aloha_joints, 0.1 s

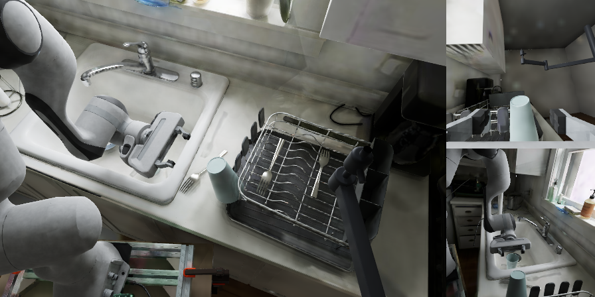R joints 16 29 -15 -144 -66 82 -140, 286 -212 167, -39 -90 19, -92 37 -9, 77. Camera -113 -349 848, 51 2 -86, 4 -100 0
[0.274, 0.498, -0.267, -2.512, -1.151, 1.436, -2.450, 0.99]

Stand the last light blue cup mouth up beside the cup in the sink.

[0.223, 0.616, -0.320, -2.515, -1.260, 1.462, -2.475, 1.00]
